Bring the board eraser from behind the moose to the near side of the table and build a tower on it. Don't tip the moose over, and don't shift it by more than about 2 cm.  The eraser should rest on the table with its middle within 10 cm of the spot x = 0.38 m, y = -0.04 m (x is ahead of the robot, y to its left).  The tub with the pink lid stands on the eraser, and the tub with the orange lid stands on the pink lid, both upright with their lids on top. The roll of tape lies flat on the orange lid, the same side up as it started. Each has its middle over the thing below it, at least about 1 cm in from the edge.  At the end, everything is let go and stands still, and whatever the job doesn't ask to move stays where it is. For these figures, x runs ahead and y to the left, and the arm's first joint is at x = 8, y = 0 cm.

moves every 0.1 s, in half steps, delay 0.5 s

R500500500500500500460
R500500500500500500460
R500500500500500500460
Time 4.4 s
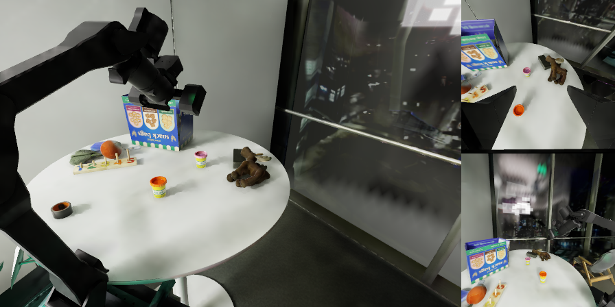C526 R471540392534564569590497457086

R500500500500500500460
R500500500500500500473
R500498500500500500486
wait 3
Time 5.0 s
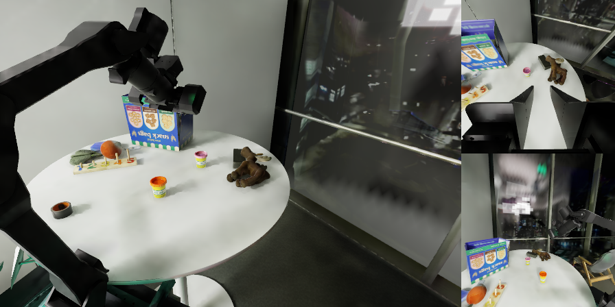C526 R471540392534564569590498457014

hold
hold
hold
hold
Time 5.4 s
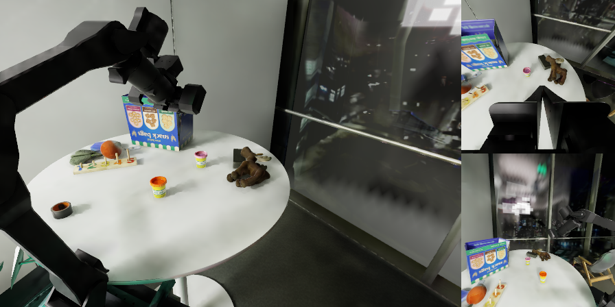C526 R471540392534564569590498457000

hold
R504502506
R516506523500504500500
R531516546499510502500
R548526567498516504500
R561538585497520505500
R570552598497522505500
R574568604497524505500
R577582608498526504500
R576596605498528504500
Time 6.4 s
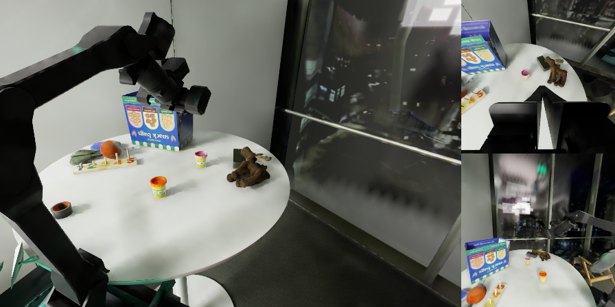C526 R477543400537565566588498452000

R572604599499526502500
R566612589499524502500
R559610575499524502500
R550604562499520502500
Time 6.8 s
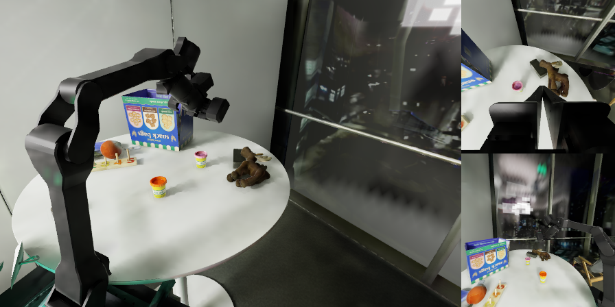C526 R491556421545568558579500438000

R539590548500518500500
R527570535500512500500
R515540519501508498500
R505514507
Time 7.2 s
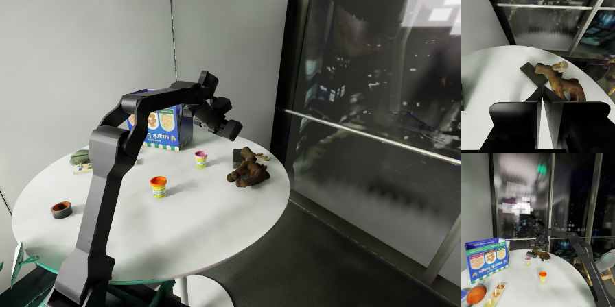C526 R505579439554569548567500426000

hold
hold
hold
hold
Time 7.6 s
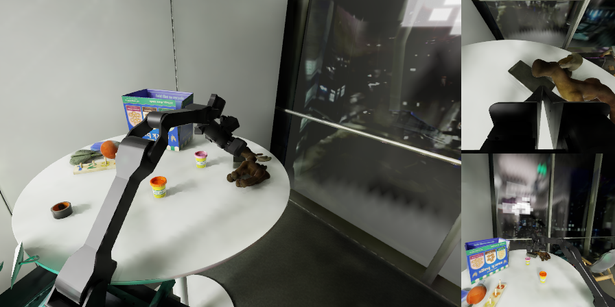C526 R511594446558569543560500420000

R502504501
R501506503
R503508504
R503506504499500502500
R503506504
R505506503
R502508505
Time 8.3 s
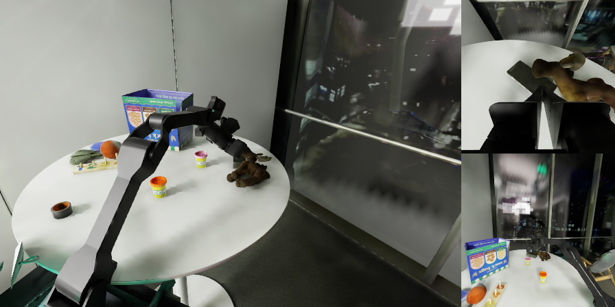C526 R511595446558569543559500419000

R502508505
R502506505
R505506503
R503506504
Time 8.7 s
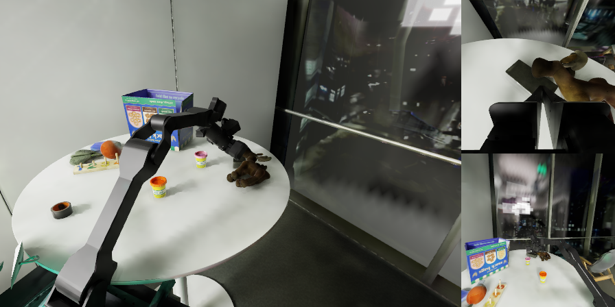C526 R512596447558570542559500419000

R504506502499500502500
R503508504
R505508504
R505508504
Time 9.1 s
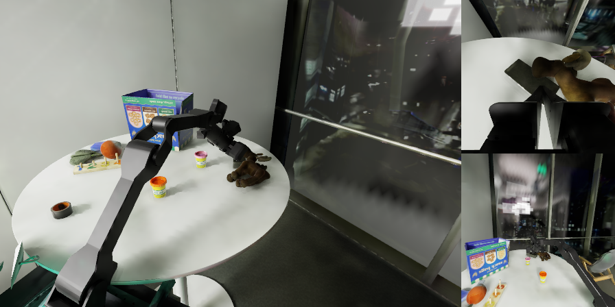C526 R512598447558570542559500419000

R503508504
R501508503
R501510503
R501510503497498501500
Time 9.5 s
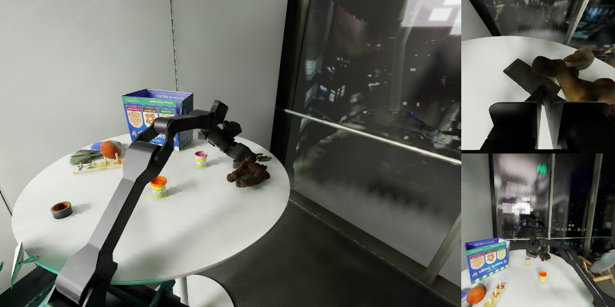C526 R513599448557570542559500419000

R503506504
R501506503
R502508501
R501510498
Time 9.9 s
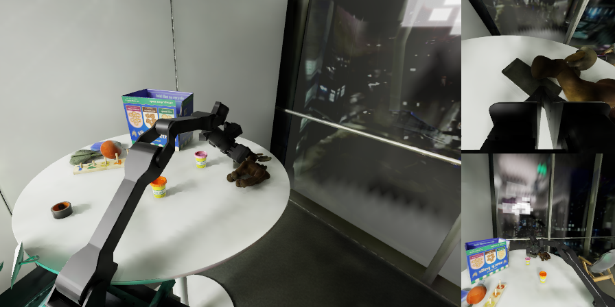C526 R513600449557570542559500419000

R498512499
R500514500
R500500500
R500500500500500500500
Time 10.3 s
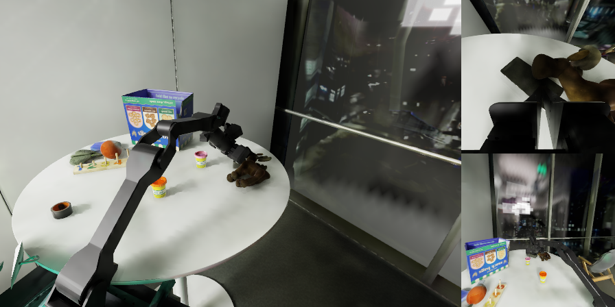C526 R514602449557571542560500420000

hold
R500504500
hold
hold
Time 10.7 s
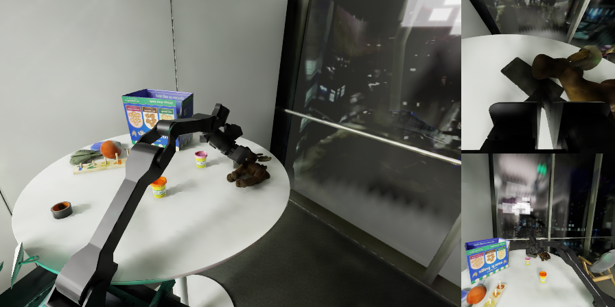C526 R514602449557570543560500420000

R500508500
R500512500
R488510497499500506500
R475510492502500514500
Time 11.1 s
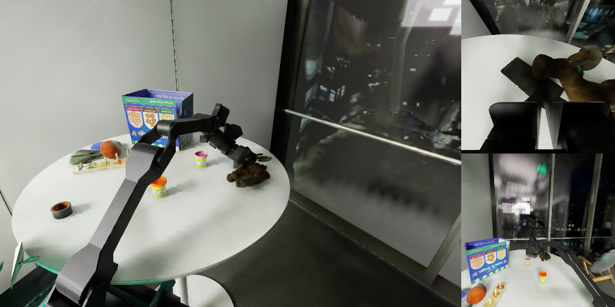C526 R514602449557570543560500420000

R469510490502500519500
R466510492504498520500
R472508493504498515500
R472512489499498515500
R471510486497498516500
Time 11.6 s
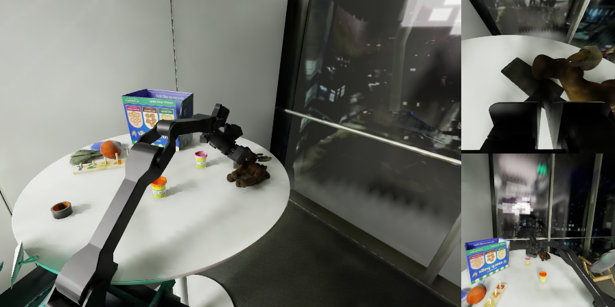C526 R513602449556571543559503419000

R472508484496498518500
R471510482494500517500
R471512482493500519500
R473510483496500518500
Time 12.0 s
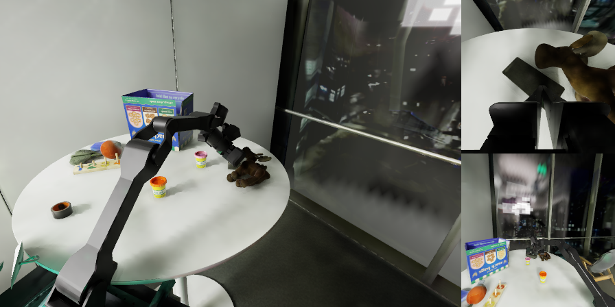C526 R508602447548575546558512420000

R475510479494498513500
R478510476492500507500
R479512474491500505500
R479510474493500505500
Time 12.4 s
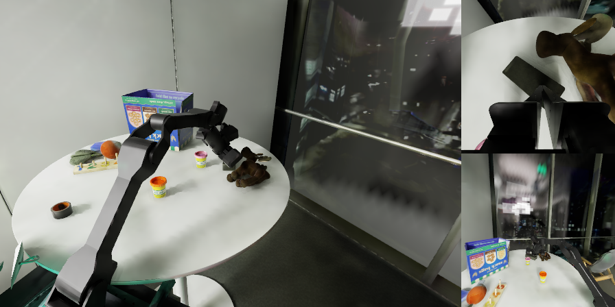C526 R503602444539581544557517419000

R478510472493500505500
R478510472493500505500
R480510473493500505500
R482510478493498505500
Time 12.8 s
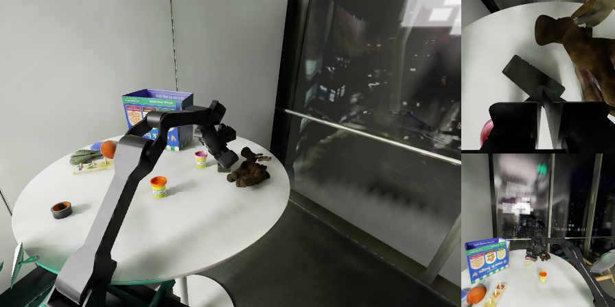C526 R498602440534584542556518419000

R488510474493498501500
R492508470493500497500
R496510467493502497500
R497512465493500497500
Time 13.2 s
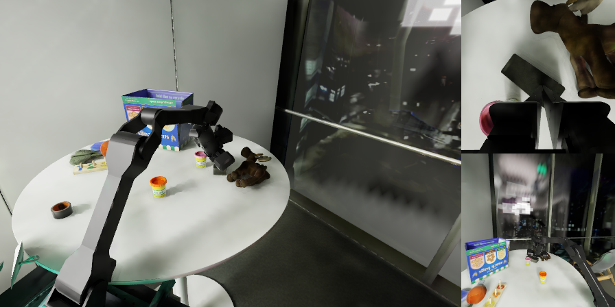C526 R494602435532586539556517419000

R497510465493500497500
R497510465491500496500
R499510471493502497500
R497510470493500497500
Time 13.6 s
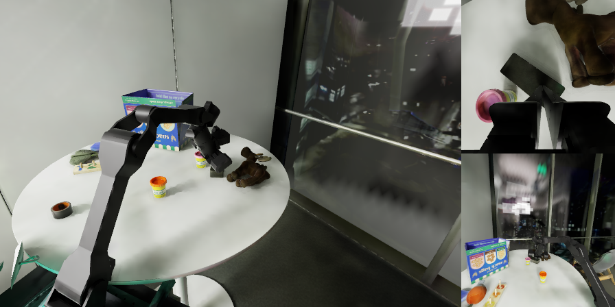C526 R492602431532587537556514418000

R495512469493500497500
R494510466491500496500
R495510464491500496500
R495510464491500496500
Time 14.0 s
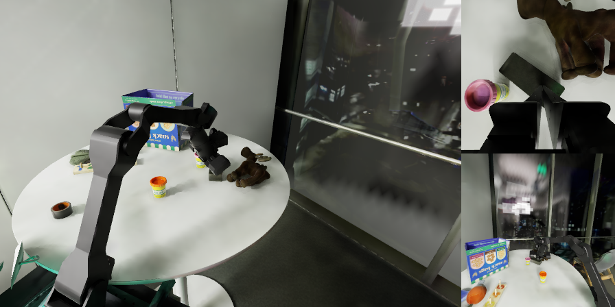C526 R492603425535587534556509418000

R497510465491500496500
R498510477494502499500
R493510477
R490510471
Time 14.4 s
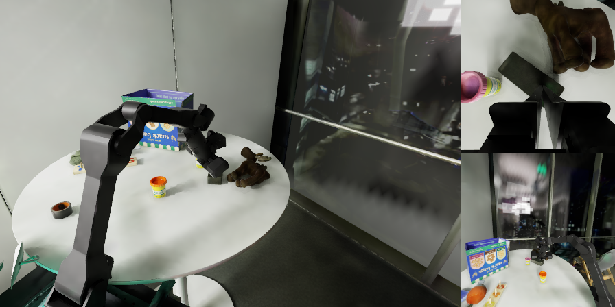C526 R491603419538587531557504418000

R490512466
R490510466
R490512466
R488512465
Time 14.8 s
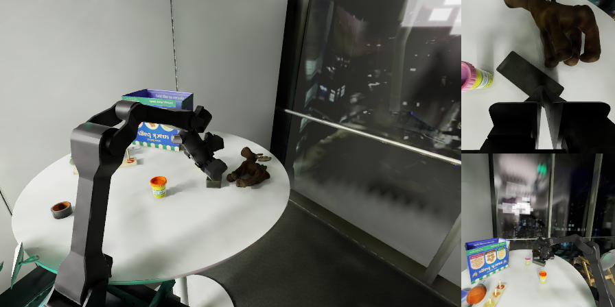C526 R491603415540587529557501418000

R492510472
R491510473
R490510471
R488510465
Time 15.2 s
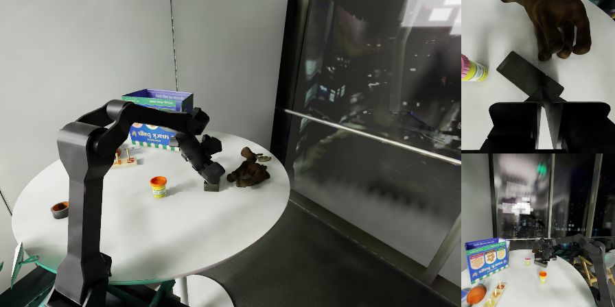C526 R489603409540587529556501417000

R488510465
R490510466
R490512466
R490510471
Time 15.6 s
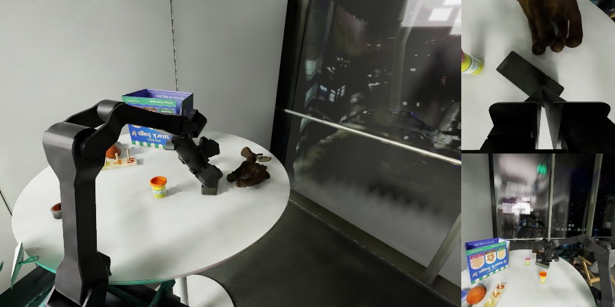C526 R487603404541587529556501417000

R488510470
R489510468
R488512465
R488512465
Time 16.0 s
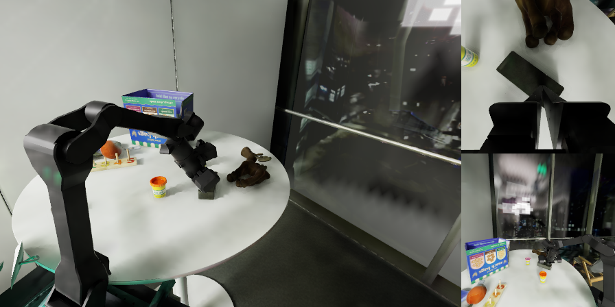C526 R486603398541587529556501417000

R488510465495498502500
R488512465495500502500
R489512468
R488512470
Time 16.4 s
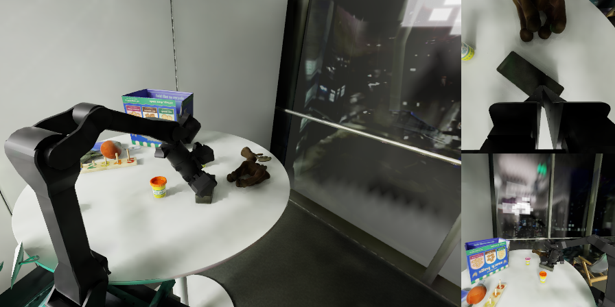C526 R484603393541587529556501417000

R488512470
R490512471
R492512472
R491512473
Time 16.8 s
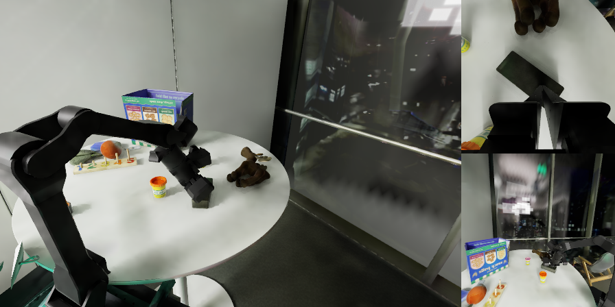C526 R482603388541587529556501417000

R490512475
R491512478
R493510479
R492510480
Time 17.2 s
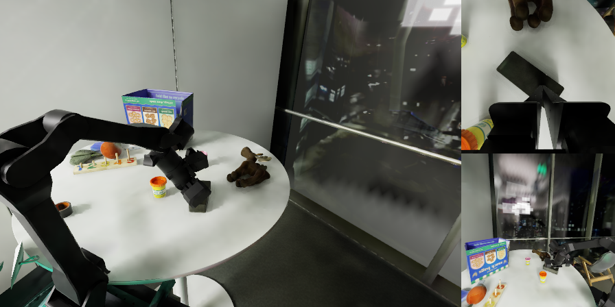C526 R481603383541586529556501417000

R492512480
R493512483
R493512483
R494512486
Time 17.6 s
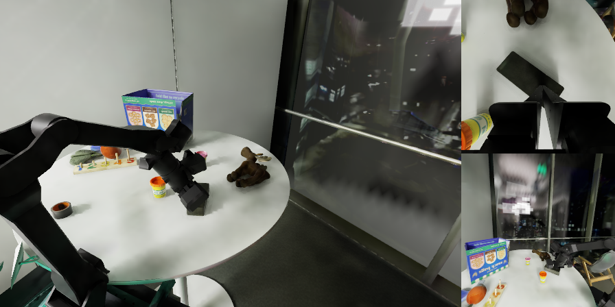C526 R480603380541586529556501417000

R496496489
R495482491
R497486492
R500492500
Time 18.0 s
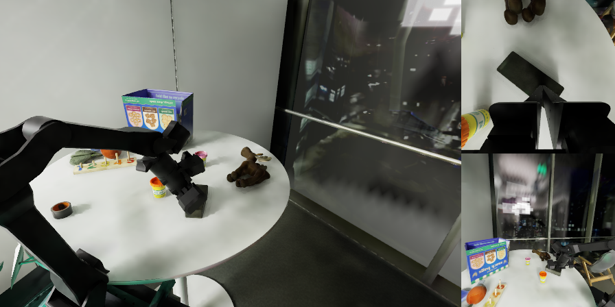C526 R479603378541586529556501417000

R502498501
hold
R498480508497488501540
R499460515495478502540
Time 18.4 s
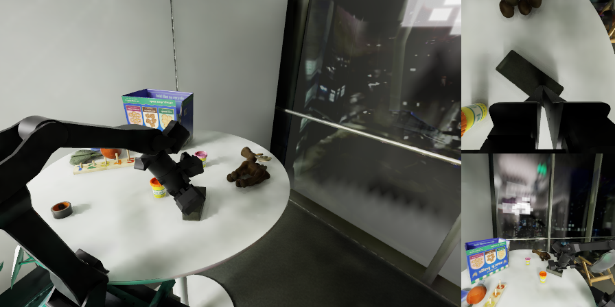C526 R478602375539589525556499417000

R499446521496470505540
R499444521496468505540
R499444521494468504530
R496444522494468504518
R498442523494468504500
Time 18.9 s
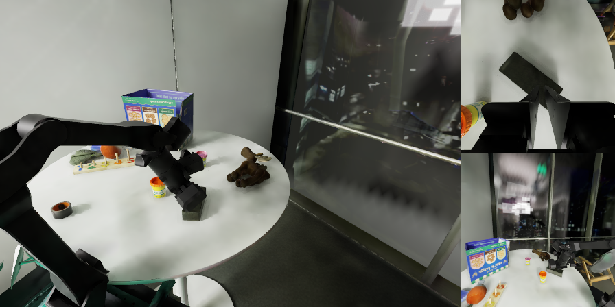C526 R478598377536589527562498422030

R498442523496466505500
R500466513496480503500
R500488504500494500500
hold
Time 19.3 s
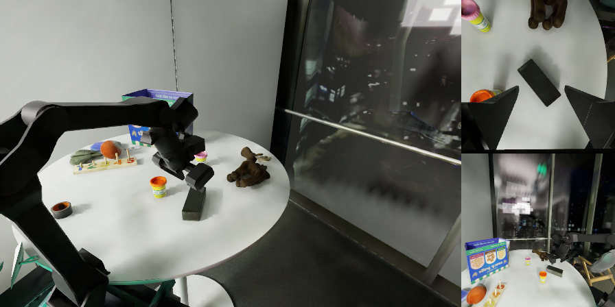C526 R477587382527591530578498437079

hold
hold
hold
R502498510
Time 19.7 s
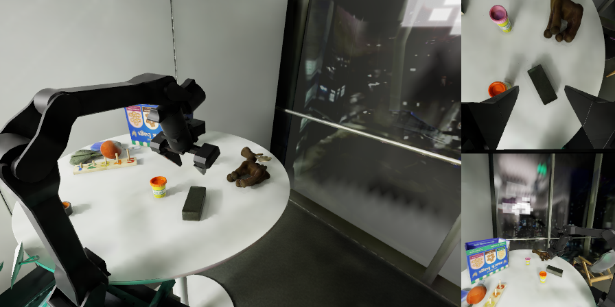C526 R477580385520593531586499449078

R507496537503496499500
R514498573505492498500
R515500607509488495500
R513508630510486494500
R508516646512484494500
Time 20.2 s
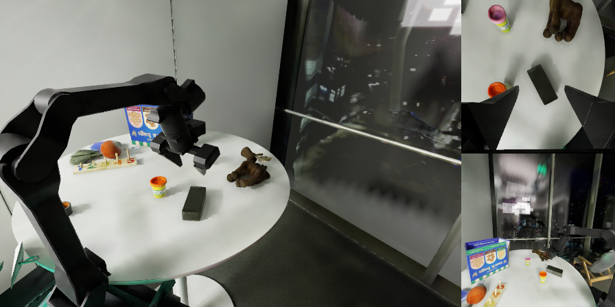C526 R477580385520593532586499449078

R500524653512484494500
R491532649511484496500
R482538635511486496500
R478540614511488496500
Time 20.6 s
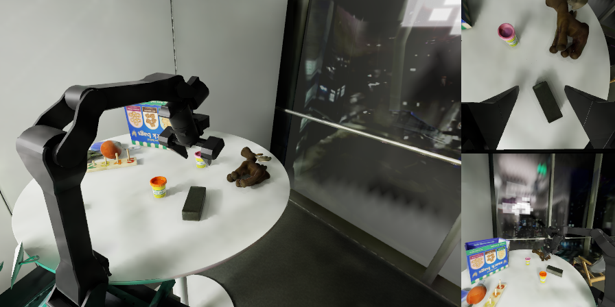C526 R479580405520590538589499455078

R481534586508490497500
R488522552505494498500
R497508521
R499502506
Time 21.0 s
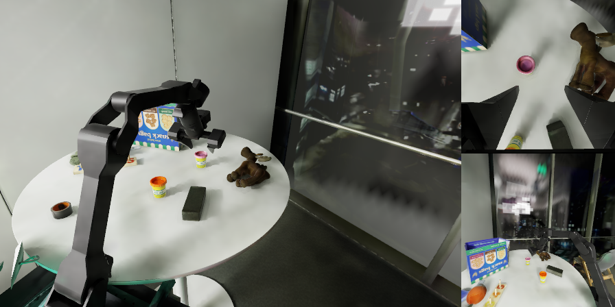C526 R478587434518587546594499465078

hold
hold
hold
R500508500
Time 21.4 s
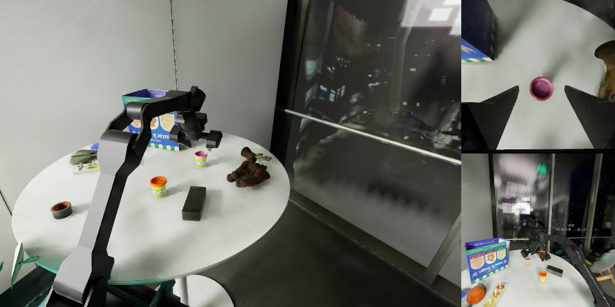C526 R475592446517584551595499470078

R500514500
R502516501
R502512501
R500510500
R500510500
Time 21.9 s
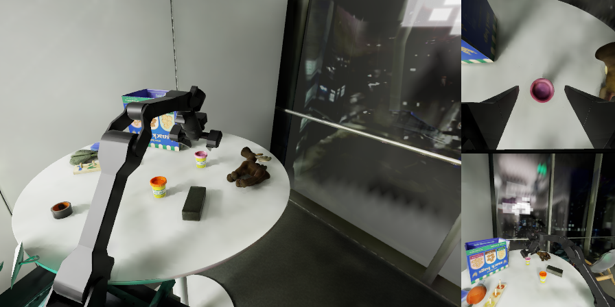C526 R475592446517584551595499470078

R500510500
R502506501
R502508501
R499508502
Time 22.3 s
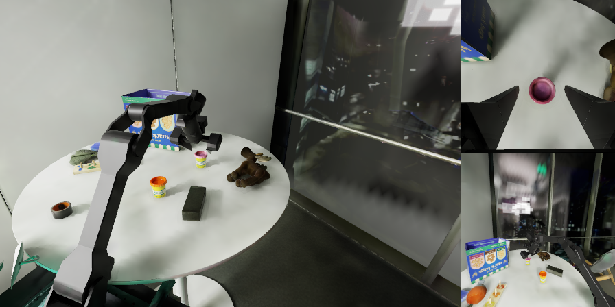C526 R475595446517585551595499469078

R500508500
R500510500
R499510502
R501508503
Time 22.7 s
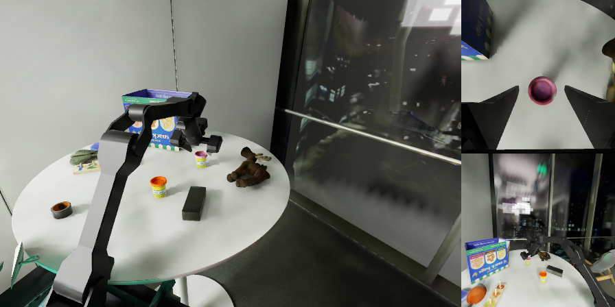C526 R476597446517584551595499469078

R500508500
R500510500
R500508500
hold
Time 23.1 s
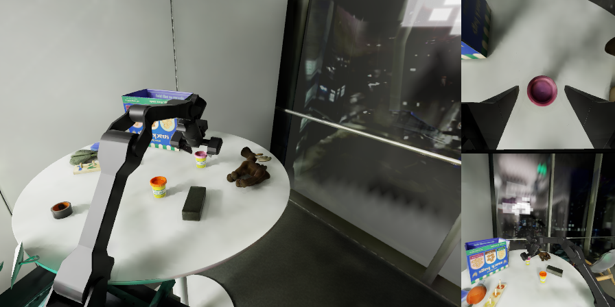C526 R476599446517584551595499469078

hold
hold
hold
hold
